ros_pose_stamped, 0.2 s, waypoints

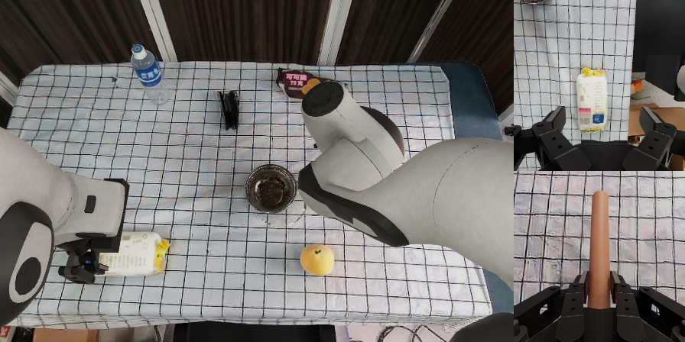R 544 -214 114, 3 -37 -93, -100 -2 -2, 25. L 327 250 312, 0 0 -100, -100 -2 0, 85. Camera 202 -12 888, 40 3 -92, 3 -100 -2
right_pose: {position: {x: 0.5439, y: -0.2139, z: 0.1142}, orientation: {x: 0.700, y: -0.689, z: 0.142, w: 0.124}}
right_gripper: {position: 0.0246}
left_pose: {position: {x: 0.3267, y: 0.2498, z: 0.3123}, orientation: {x: -0.713, y: 0.701, z: -0.002, w: 0.001}}
left_gripper: {position: 0.0849}

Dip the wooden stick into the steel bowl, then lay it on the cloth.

right_pose: {position: {x: 0.5489, y: -0.2658, z: 0.0660}, orientation: {x: 0.666, y: -0.687, z: 0.202, w: 0.208}}
right_gripper: {position: 0.0004}
left_pose: {position: {x: 0.3266, y: 0.2497, z: 0.3122}, orientation: {x: -0.713, y: 0.701, z: -0.002, w: 0.001}}
